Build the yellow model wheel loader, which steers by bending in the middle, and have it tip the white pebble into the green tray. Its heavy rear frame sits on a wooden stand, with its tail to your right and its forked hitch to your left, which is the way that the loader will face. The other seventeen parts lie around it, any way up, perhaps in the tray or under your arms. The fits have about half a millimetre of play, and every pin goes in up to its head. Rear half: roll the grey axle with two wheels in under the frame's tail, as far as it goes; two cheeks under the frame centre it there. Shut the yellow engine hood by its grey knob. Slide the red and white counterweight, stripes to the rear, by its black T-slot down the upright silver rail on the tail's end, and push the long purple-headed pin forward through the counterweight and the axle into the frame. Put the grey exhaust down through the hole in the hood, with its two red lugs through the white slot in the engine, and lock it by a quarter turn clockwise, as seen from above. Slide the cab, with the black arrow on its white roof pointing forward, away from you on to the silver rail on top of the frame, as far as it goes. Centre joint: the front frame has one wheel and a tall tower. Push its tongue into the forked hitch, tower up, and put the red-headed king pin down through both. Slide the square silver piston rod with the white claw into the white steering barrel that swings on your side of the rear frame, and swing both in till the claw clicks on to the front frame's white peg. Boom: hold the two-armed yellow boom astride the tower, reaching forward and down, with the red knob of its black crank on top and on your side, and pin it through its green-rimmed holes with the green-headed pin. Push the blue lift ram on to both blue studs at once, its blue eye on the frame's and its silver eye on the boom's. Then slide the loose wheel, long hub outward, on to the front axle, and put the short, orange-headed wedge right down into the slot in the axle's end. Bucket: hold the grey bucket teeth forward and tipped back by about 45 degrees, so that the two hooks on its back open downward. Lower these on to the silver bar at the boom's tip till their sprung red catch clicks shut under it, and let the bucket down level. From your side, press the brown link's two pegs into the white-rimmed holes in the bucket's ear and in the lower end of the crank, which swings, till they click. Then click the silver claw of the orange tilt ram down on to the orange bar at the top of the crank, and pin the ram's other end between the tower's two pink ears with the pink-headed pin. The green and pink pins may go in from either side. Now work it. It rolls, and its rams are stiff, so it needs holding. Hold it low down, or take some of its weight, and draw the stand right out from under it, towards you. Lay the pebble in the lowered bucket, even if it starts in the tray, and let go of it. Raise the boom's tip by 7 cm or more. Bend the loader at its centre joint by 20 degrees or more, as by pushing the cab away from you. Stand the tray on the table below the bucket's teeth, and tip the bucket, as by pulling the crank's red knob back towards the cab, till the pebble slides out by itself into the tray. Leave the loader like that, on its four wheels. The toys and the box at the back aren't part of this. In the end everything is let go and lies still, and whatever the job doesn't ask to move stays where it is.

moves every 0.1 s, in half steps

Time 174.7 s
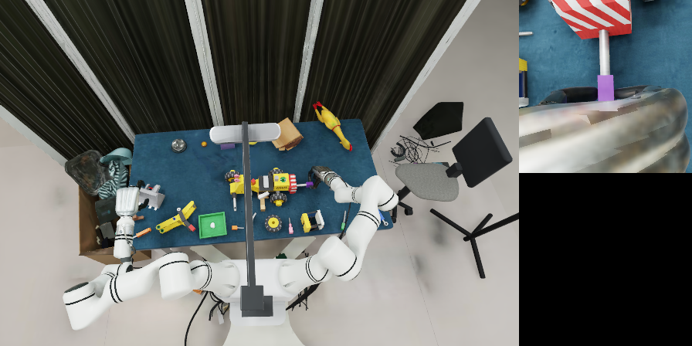C563 R559831403447581476492524597017e596724343 L387781371530574560484442580049e380721268

R504502498
R504500498
R504500500
R506500500
R506500500
R506500500
R504500500
R504500500
R504502500
R504502500
R502500500
R500500500
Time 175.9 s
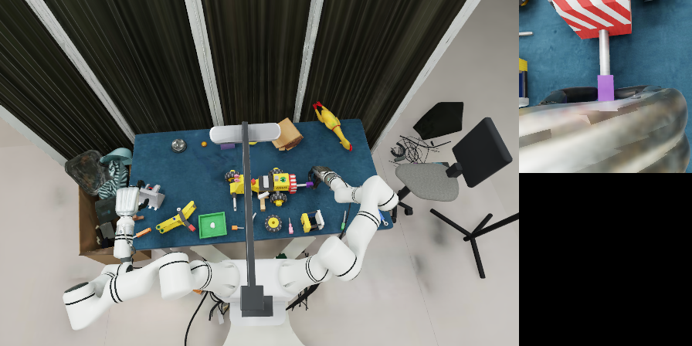C563 R559831403447581476492524597017e596724343 L387781371530574560484442580049e380721268

R498500500
R496500500
R494500500
R492500499
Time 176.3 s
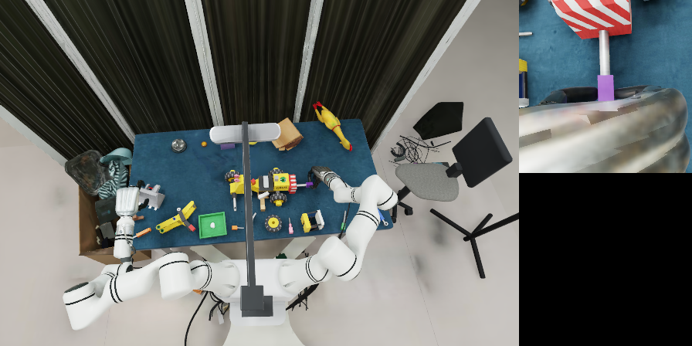C563 R559831403447581476492524597017e596724343 L387781371530574560484442580049e380721268

R490500499
R500500500
hold
hold
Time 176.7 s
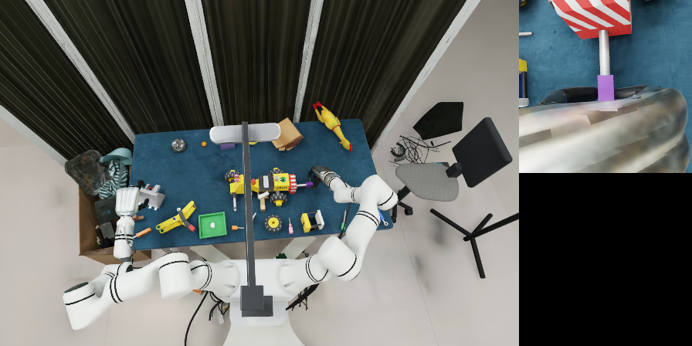C563 R559831403447581476492524597017e596724343 L387781371530574560484442580049e380721268

hold
hold
R502500500
R508500501
R508498499500502494490
